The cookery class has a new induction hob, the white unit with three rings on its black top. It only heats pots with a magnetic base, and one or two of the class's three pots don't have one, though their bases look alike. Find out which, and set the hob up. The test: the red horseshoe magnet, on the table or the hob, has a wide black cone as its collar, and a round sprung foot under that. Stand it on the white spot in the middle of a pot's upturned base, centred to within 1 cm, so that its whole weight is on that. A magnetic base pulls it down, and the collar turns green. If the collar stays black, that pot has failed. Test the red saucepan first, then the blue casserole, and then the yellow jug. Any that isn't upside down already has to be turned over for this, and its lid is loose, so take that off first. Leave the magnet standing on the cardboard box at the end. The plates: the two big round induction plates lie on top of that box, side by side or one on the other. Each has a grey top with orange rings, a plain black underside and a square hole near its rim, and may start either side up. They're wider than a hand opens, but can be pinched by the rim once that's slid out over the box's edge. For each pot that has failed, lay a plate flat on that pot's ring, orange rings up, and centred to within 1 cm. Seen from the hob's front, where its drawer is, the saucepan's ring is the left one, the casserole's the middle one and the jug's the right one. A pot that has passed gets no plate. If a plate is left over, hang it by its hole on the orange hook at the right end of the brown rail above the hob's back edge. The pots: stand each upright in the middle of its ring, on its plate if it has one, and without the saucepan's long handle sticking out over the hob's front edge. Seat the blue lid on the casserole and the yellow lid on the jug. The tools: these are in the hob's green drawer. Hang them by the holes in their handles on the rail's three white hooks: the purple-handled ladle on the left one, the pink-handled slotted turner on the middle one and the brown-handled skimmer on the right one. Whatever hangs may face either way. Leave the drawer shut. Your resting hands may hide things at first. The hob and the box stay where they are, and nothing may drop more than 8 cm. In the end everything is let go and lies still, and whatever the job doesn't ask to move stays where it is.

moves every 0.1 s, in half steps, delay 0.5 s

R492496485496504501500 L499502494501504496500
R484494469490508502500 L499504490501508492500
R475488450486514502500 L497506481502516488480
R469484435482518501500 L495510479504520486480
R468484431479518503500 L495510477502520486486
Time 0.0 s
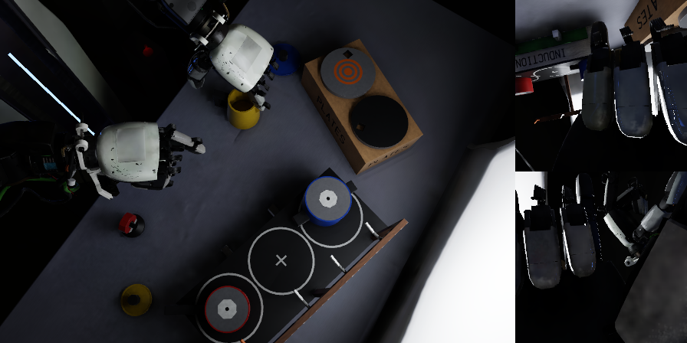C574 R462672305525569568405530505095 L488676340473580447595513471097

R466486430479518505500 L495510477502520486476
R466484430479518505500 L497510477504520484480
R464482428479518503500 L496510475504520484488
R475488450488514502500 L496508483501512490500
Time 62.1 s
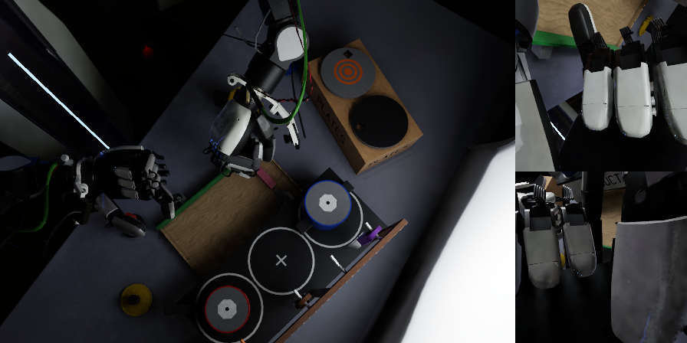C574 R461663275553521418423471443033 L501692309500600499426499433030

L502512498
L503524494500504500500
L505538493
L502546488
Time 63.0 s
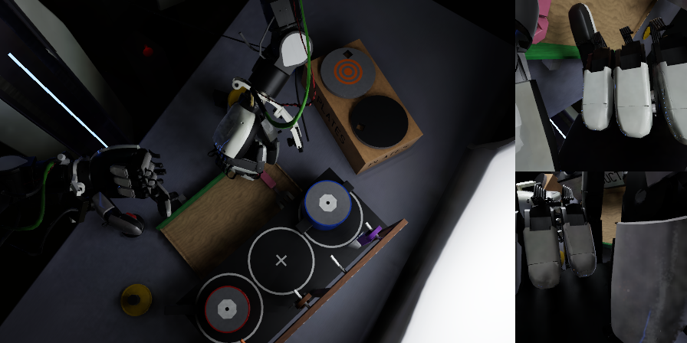C574 R459663276554521418424471442033 L503697308501600499425500434030

L496502499502500500490
L496502499502500500490
L498502498500500500490
L498492498509500507490
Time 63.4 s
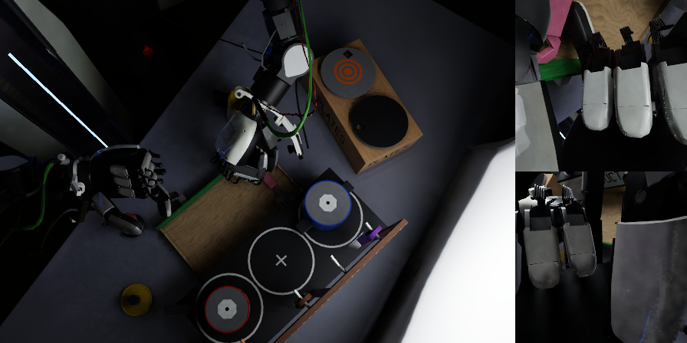C574 R459663276554521418424471442033 L503701307500600499425500434018

L500482498518500517490
L503474494521502519490
L505470491523504520490
L499470496520504517490
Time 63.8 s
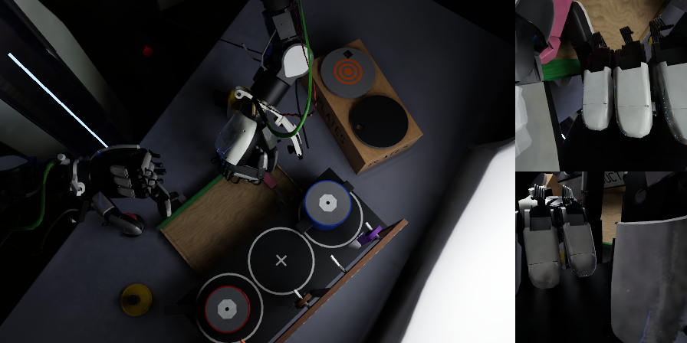C574 R459663276554521418424471442033 L503701307501600499425500434014

L492472503514504512490
L487458508505504505490
L487442508
L491458505
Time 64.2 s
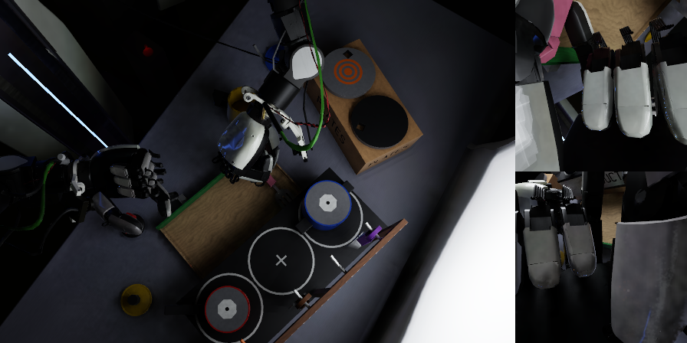C574 R459663276554521418424471442033 L503698307488598513426499433014

L498482502
hold
L496500499
L494500497
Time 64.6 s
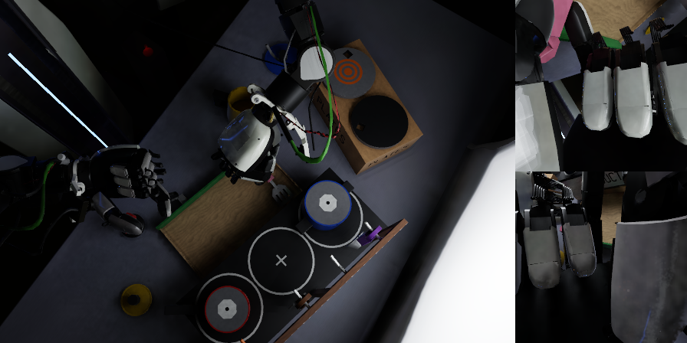C574 R459663276554521418424471442033 L502693308481596522425500434014

L494500497
L494500497
L496500497
L496500497
